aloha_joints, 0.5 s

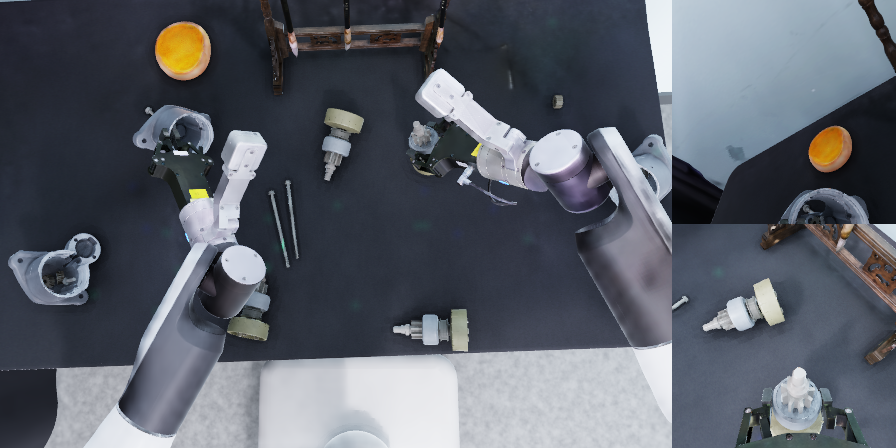R joints 44 32 -47 -76 21 43 37, 553 -83 85, 38 53 -76, 83 -55 3, 45. L joints -10 18 29 -94 -5 47 44, 536 295 122, 83 48 -28, 20 -73 -66, 8. Camera 294 10 868, 16 5 -99, 4 -100 -4
[-0.177, 0.313, 0.500, -1.644, -0.085, 0.818, 0.772, 0.11, 0.765, 0.563, -0.816, -1.327, 0.358, 0.749, 0.654, 0.65]

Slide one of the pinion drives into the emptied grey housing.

[-0.281, 0.110, 0.552, -1.481, -0.035, 0.837, 0.892, 0.00, 1.044, 0.528, -1.079, -1.199, 0.213, 0.865, 0.945, 0.00]
